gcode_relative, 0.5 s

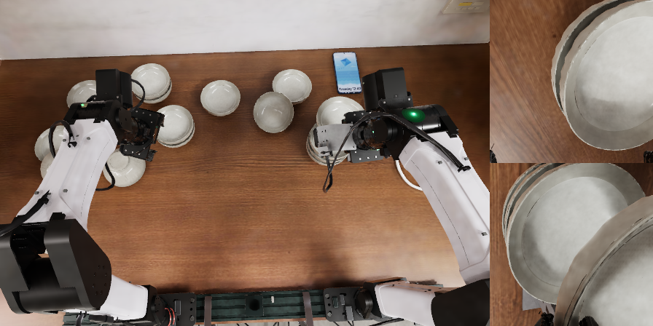R 350 -213 177, 36 4 -93, 93 9 36, 10. L 394 241 134, 31 -12 -94, 89 -30 33, 65. Camera 66 24 793, 36 0 -93, -4 -100 -1

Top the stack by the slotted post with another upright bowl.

T1 G91 G1 X-1.0 Y-2.7 Z-32.3 A0.2 B0.7 C0.2 S0.0
T2 G91 G1 X0.0 Y0.0 Z0.0 A0.0 B0.0 C0.0 S64.1
